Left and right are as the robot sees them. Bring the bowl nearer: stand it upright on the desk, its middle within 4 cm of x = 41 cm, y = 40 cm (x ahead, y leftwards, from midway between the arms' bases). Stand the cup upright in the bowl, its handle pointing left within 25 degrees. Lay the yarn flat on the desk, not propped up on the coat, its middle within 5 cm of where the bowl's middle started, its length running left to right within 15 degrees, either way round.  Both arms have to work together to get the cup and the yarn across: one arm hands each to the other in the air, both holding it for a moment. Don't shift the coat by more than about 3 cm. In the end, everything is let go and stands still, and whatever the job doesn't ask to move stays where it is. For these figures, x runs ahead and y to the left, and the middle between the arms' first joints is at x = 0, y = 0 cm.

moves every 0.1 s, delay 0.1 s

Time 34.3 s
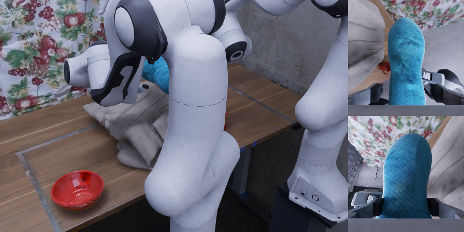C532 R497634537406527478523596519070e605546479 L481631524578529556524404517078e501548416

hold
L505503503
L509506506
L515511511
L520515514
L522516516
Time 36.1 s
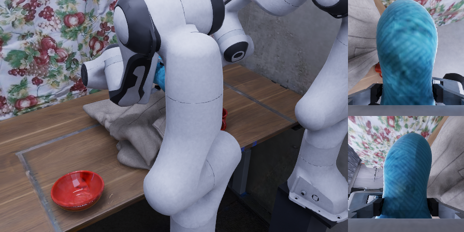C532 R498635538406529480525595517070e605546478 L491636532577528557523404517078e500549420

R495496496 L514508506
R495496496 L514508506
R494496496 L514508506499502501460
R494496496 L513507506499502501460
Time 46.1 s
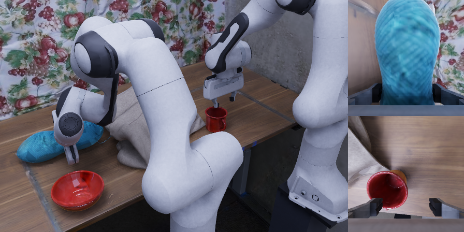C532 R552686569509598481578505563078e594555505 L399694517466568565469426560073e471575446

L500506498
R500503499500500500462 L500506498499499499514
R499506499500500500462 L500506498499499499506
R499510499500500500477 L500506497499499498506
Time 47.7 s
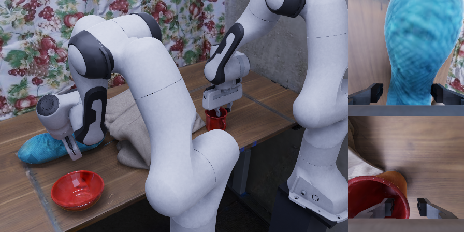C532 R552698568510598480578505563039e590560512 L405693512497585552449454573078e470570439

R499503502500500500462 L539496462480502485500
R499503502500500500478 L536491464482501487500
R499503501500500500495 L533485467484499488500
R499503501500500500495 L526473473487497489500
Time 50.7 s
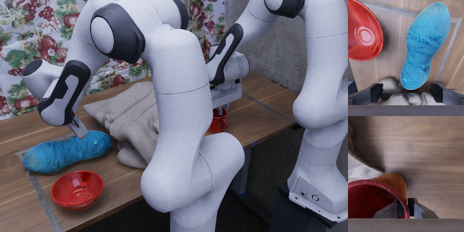C532 R552698568510598481578505563006e590560513 L417672499522593529434492575078e485556428

R501502500 L505495494
R501502500 L504495495
R501502500 L504496496
R501502500 L503496496
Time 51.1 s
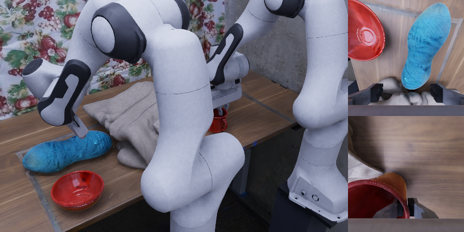C532 R552698568510598481578505563006e590560513 L418671498522594528434493575078e486555427

R501502500 L503497496
R501502499 L503497496
R501502499 L503497496
R501502499 L503496496
R501502499 L502496496
R501502499 L502496496
R501502499 L502497497
R501502499 L502498497
R501502499 L502498498
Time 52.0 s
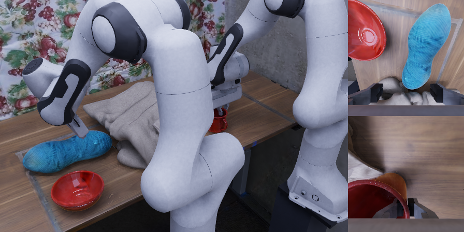C532 R552698568510598481578505563006e590560513 L418671498522594528434493575078e486555427

R501502499 L502498498
R501502499 L502498498
R501502500 L501498498
R500491499500504500495 L505492498500500499500
R499479498500508500495 L510485497501499498500
R497460496500515501495 L517476497502499496500
R495442493500519501495 L522468496503498495500
R491426488499523502495 L526463495504498495500
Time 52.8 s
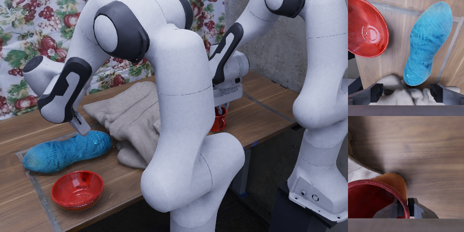C532 R551696569509598481583503556006e591559511 L421667498524593528433495574078e488553425

R488417483499525502495 L529461495505497495500
R484417476499526502495 L532461495506497494500
R481420470499526502495 L534462496506497494500
R479431465498524502495 L533466498506497494500
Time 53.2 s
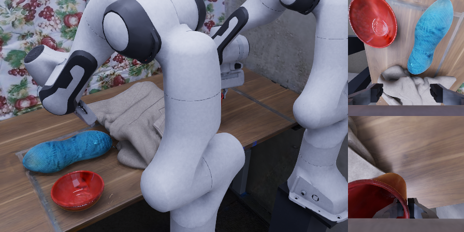C532 R547677568504598480594503535006e596553501 L428657497528591532432496573078e494550417

R479441462498523502495 L531469500506497494500
R482452463498519503495 L527475501505497495500
R481459462498519503495 L527477502505497495500
R479462460498519502495 L527477503505497495500
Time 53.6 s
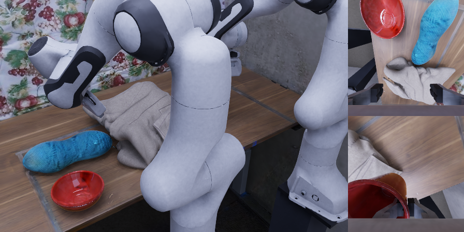C532 R539662562500598481599503513006e600548491 L436648496532588535431497572078e500547410

R480464461497517502495 L526479504505497496500
R477466459498517502495 L527478505505497496500
R475468458498518503495 L529478506505497496500
R477471459498517502495 L528480506505497496500
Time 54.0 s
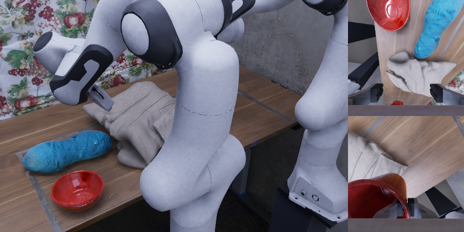C532 R531655554496598481600503496006e603547485 L443643497535585538429497571078e504546405

R476474457498518502495 L529480506506497495500
R475476456498518502495 L530481506506497495500
R476479458498517502495 L529483506505497495500
R475481458498517503495 L530484507505497496500
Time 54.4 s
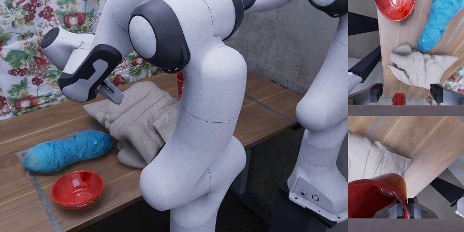C532 R522650545493598482598503478006e604546480 L451638498538582542428498569078e508545400

R474483458499518503495 L531485509505497496500
R475485461500517503495 L530486509505497496500
R474488461500518503495 L532488510505497496500
R475489462500518503495 L531489510505496496500
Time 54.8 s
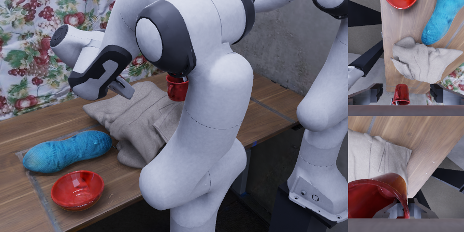C532 R512647535490598483592503462006e604546478 L459634500541579545427499568078e512545396

R478491465500516503495 L529491510505496496500
R483491471500513503495 L526493511505496497500
R488492477500511503495 L523495511505496498500
R492493481499509502495 L520496510504496498500
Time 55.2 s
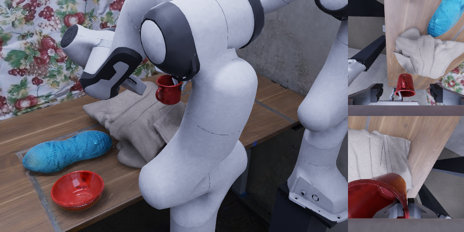C532 R504646527487598485586504449006e603546476 L468632502544576548426501567078e514545393

R495494484499507502495 L517497509504497499500
R498494487499505502495 L512497508503497500500
R499494490499503503495 L509497508503497500500
R500494492499502503495 L508497508503497500500
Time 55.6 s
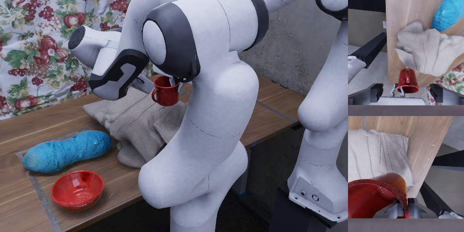C532 R502646524487598486583503444006e602546475 L473632504546574549426502567078e515545392

R500495492500502503495 L509497508503496500500
R500495492500502503495 L509498508503496500500
R501495491 L510498508503497500500
R501495491 L507498507503497500500
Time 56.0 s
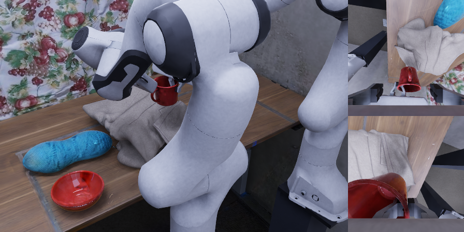C532 R502646524486598486582504443006e602546475 L476632505547573550425502566078e516546392

R502495492 L504498506503497500500
R502495492 L502497505503497501500
R503495492 L501497505503497501500
R503495492 L500497505503497501500
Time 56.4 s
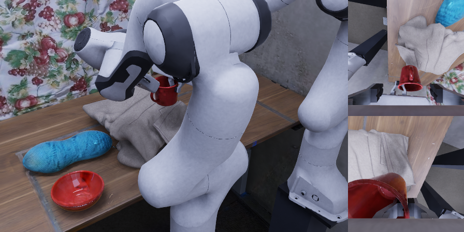C532 R501646523485598486582504442006e602546475 L477632506547572551425503566078e516546391

R503495493 L500497505502498501500
R504495495 L500498505502498502500
R504495495 L500498505502498502500
R504495495 L500498505502498502500
R504495495 L500498504502498502500
R504495495 L500498504502498501500
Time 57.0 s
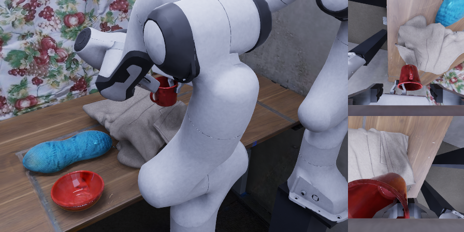C532 R501646523485598486581504442006e603546475 L477632506546572551425502566078e516546391

R504495496 L501498504
R504495497 L500498503
R504497499 L500498503
R503498500 L500498503
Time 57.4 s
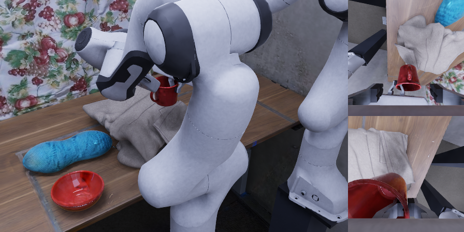C532 R501645521484598486581505441006e603546474 L477632506546572551425502566078e516546391

R502499500 L500498503
L500498503
L500499502
hold
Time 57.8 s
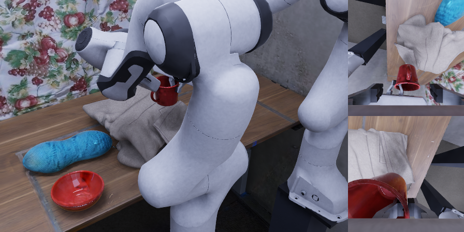C532 R502645521484598486581505441006e604546473 L477631507546572552424501565078e516546391

hold
hold
hold
hold
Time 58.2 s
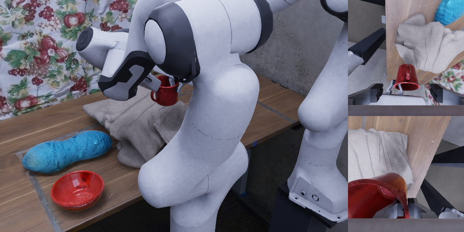C532 R502645521483598486581505441006e604546473 L477631507546572553424501565078e516546391

hold
hold
hold
hold
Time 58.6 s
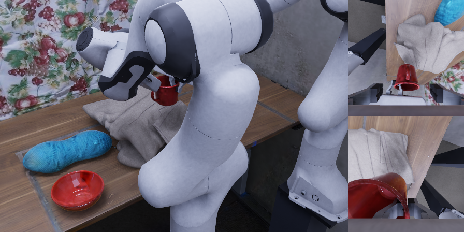C532 R502645521483598486581506442006e604546473 L477631507545572553423501564078e517546391

L502505504500502501469
L505510508500504501469
L508517515501506501484
L509523519500507500505
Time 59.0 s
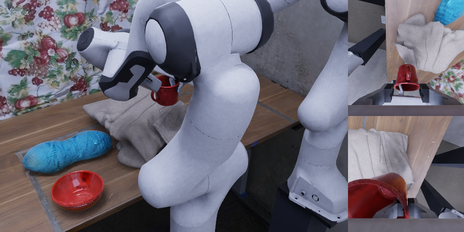C532 R502645521483598486581506442006e604546473 L478632507546572553424500565042e517546392

L506521518500506500505
L506521520500506500500
L505517521500505500500
L505515522500505500500
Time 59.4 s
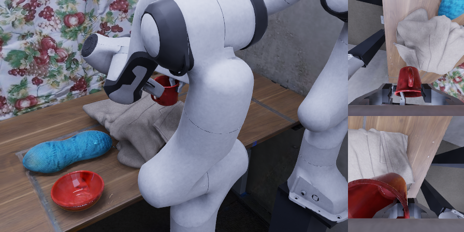C532 R502645521483598486581506442006e604546473 L481638509548572550427501569047e515545396

L505513521500504500500
L504512519501503500500
L503510518
L503509516
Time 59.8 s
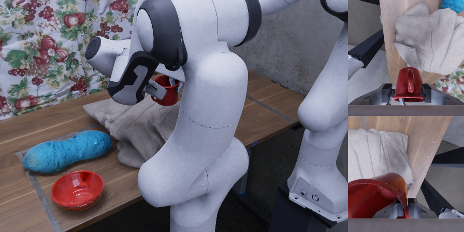C532 R502645521483598486581506442006e604546473 L483641512549572549429501570047e513545400

L503509515
L504509515
L503508515
L502506513
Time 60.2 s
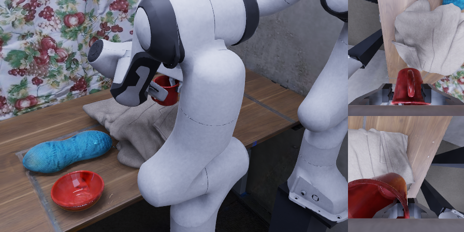C532 R502645521483598486581506442006e604546473 L484643514549572549429500570047e512545402

L500504512
L499503511
L499502511
L499502511500502500460
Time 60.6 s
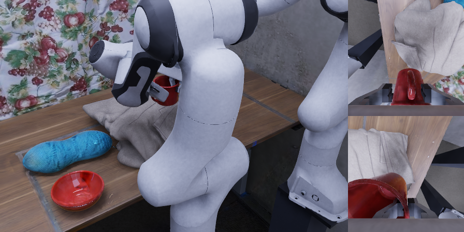C532 R502645521483598486581506442006e604546473 L484644514549572549429501570047e512545403

L499502511500502500460
L499502511500502500469
L502502509500503499490
L502502509500503499491
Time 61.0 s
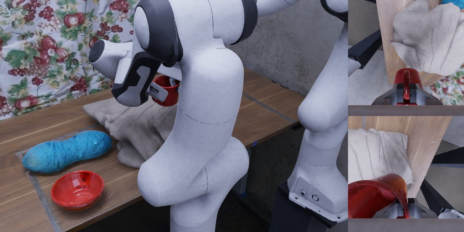C532 R502645521484598486581505442006e604546473 L484644515548572550428500570009e512545403

L502502508500503499491
R498499500 L502502507
R498499499 L502502507
R498499499 L502502506
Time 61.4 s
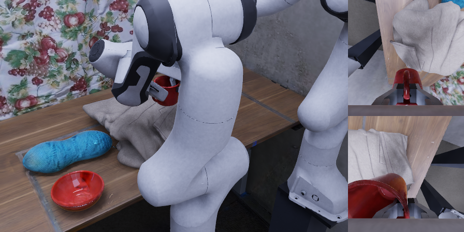C532 R502645522484598486581505442006e604546473 L484644515548572550429500570009e511545404

R498499499 L502502506
R498499499 L502501505
R498499499 L503501504
R498499499 L503501504
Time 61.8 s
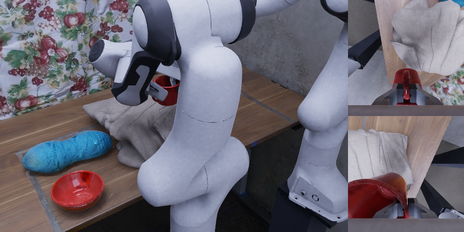C532 R503645522484598486581505442006e604546473 L483644516549572549429500570009e511545404

R498499499 L503501504
R498499499 L503501504
R498499499 L503501503
R498499499 L503501503
R498499499 L503501503
R498499499500500500530 L503500503
R498499499500500500530 L503500503
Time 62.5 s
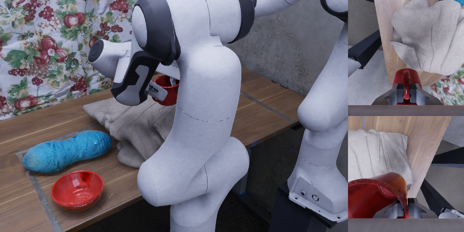C532 R503645522484598486581505442008e604546473 L483644516549572549429500571009e510545405

R498500499500500500526 L502500502
R500502500499500499505 L499499501
R502503501 L496498500
R503504501 L495497500
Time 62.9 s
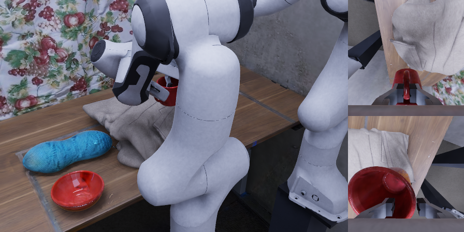C532 R501644521483598487582506442036e604546473 L485645517550572548431501572009e510545406

R503504501 L496498499
R503504501 L497499499
R503504501 L498499499
R504503501 L499499499
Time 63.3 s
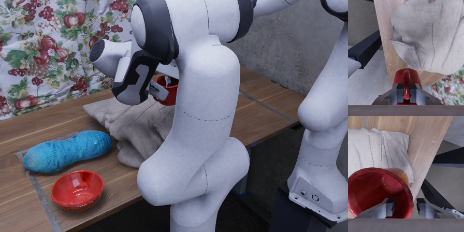C532 R501644521483598487582506442036e604546473 L484644517550572549430500572009e510545406

R504502501
R504494502 L499500498
R504487502 L499500498
R508476505500498499500 L497500497
R512468507501497499500 L496500496
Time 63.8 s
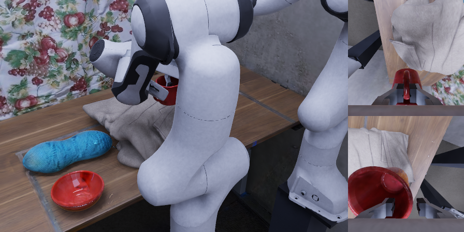C532 R501642521483598485582505443036e605546472 L484644517550572549430500572009e510545406

R522468512502492498500 L489499488
R531471516504489498500 L481499480
R537480519505486497500 L473499470
R539488521505486496500 L467499462499501501492
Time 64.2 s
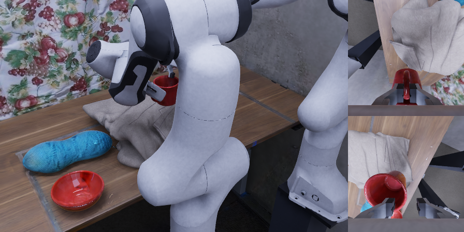C532 R505634523484598485586506449036e608545469 L481644516551571549430501572009e510545405

R539494519505486496500 L467499458
R539499518506486496500 L469498455500502501492
R540502516506486496500 L471499454
R541502515506486496500 L471499454
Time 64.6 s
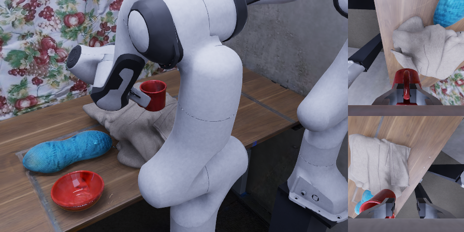C532 R512630528487598486592506461036e612545467 L470645506551571548431501572009e508545403

R534502512505489497500 L480499463
R534502512505489497500 L480500463
R536502512505488496500 L479501463499502501492
R539502513505487496500 L475502459
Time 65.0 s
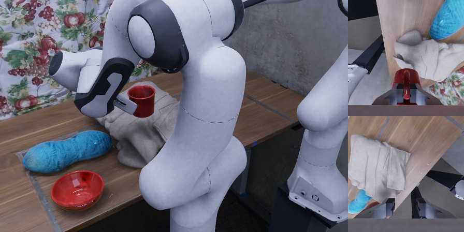C532 R519630532490599488596507472036e615545465 L461645497551571548431500573009e508545401

R534502511505490496500 L480501465
R534502511505489497500 L477501466
R536503511505488497500 L476502466500502501492
R539503512505487496500 L472503464
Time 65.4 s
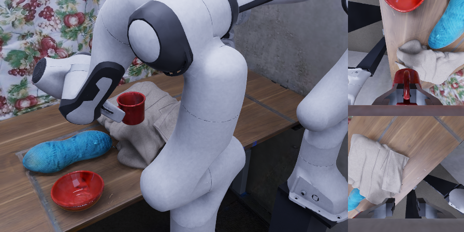C532 R526630535492599490598506482036e617546463 L454646487552571548432500573009e507545399

R534503511504490496500 L476502470
R534503511505489496500 L473505471
R535503511505488497500 L471507471498502501492
R538504512505487496500 L468510468498503500492
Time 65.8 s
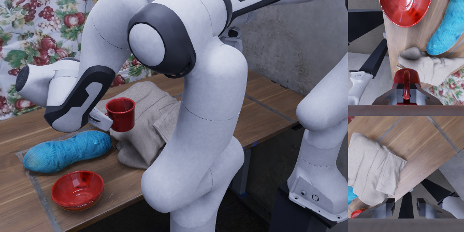C532 R534631538495600493600505494036e620546461 L445647477551571548432499573009e505546399

R534504510504490497500 L473508474498503500492
R534504509504490497500 L472511473498503500492
R534504509505489497500 L470513472498503500492
R536504510505488496500 L467515469498503500492
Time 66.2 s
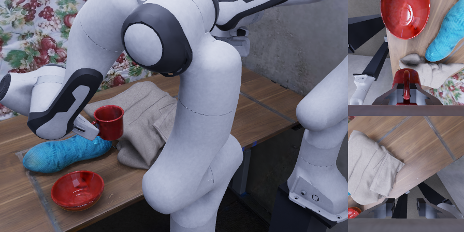C532 R540631541496600494600504503036e622546460 L438649470552571548433499574009e501546401

R531503508505490497500 L473512475
R528503507504491497500 L473516475
R525503507504492498500 L472519475
R525503507504492497500 L469522472499503500492
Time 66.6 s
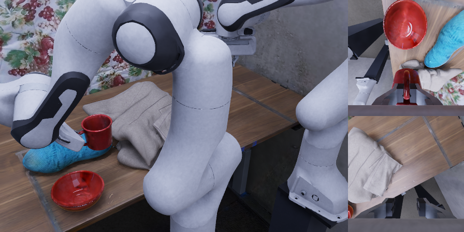C532 R546632543498600496599503513036e624547458 L430653463552571547434499575009e496547405

R522503506504494498500 L475518477498503499492
R518503504504496498500 L476523477498503499492
R515503503503497498500 L476528479498503499492
R513503503503497498500 L474533477499503499492
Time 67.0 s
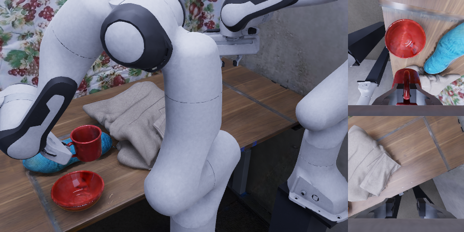C532 R549632544499600497598502517036e625547457 L422658456552572546434499575009e489550409

R512503503503498498500 L480527482
R512503503503498498500 L482530485
R512503503503499498500 L485530489
R512503503503499498500 L486530492
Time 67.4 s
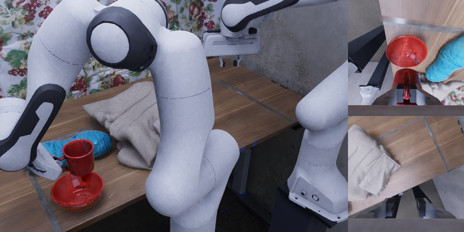C532 R550632544499600497598502518036e625547457 L416668450553572544436500577009e480554414

R511503503503499498500 L487528493500501499492
R511503503503499499500 L490521495
R511503503503499499500 L492518497
R511503503503499499500 L493515499
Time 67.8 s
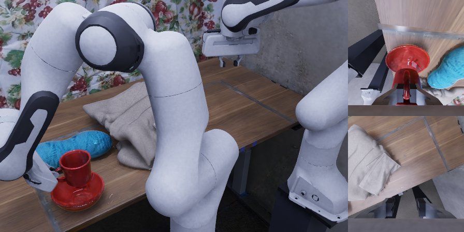C532 R550632544499600498598502518036e625547457 L414675448555572543438501578009e475557418

R511503503503499499500 L494514499
R511503503503499499500 L495513499
R509502503 L496513500
R506502502 L496513500
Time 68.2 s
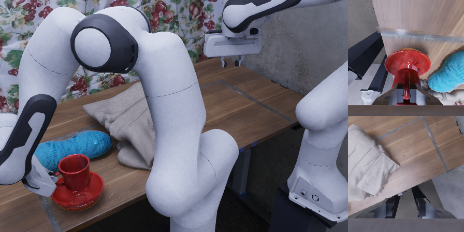C532 R551632544500600498598501519036e626548457 L413678447555572542438502578009e472559420

R502501501 L496513500
L496512500
L496509501
L497506501
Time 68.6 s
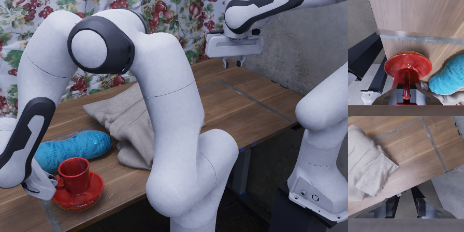C532 R553632544500600499598500519036e627548456 L413681447556572542438502579009e471560421

L497504502
L498503502
L498503502
L498503502
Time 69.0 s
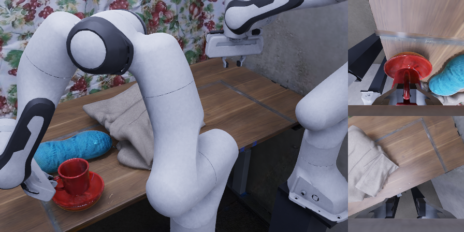C532 R553632545500600500598500519036e627548456 L412681446556572542438502579009e470561421

L498503502
L498503502
L499503502
L500502501
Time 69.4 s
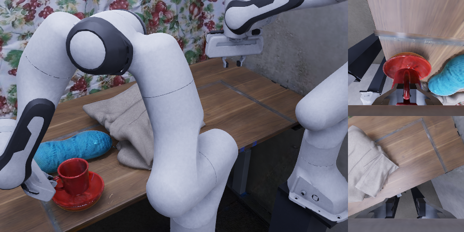C532 R553633545500600500598500519036e627548456 L412682447555572543438501578009e470561421

hold
hold
hold
hold
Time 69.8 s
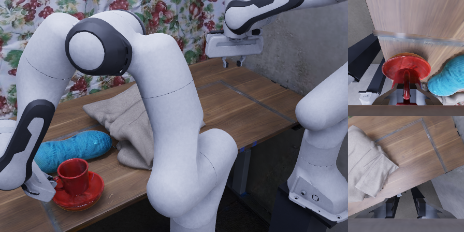C532 R553633545500600500598500519036e627548456 L412682447555572543437501578009e469561421

L501506500
L500513500
L501521500
L501527500
L500527500
L500525500
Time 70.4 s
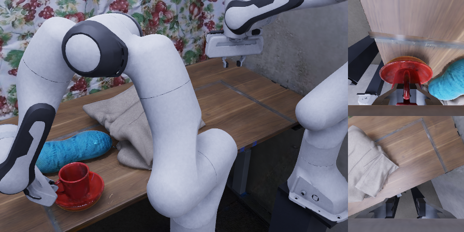C532 R553633545500600500598500519036e627548456 L412687447554572544437500578009e467563422

L498519500
L497514501
L497509501
L497505501
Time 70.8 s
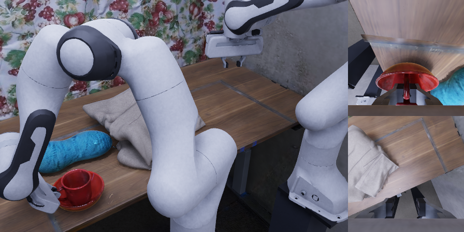C532 R552633545500600500598500519036e627548456 L413694447554572544437501578009e464566424

L497503501500501500527
L498503500500501500527
L498503500500500500524
L498502500
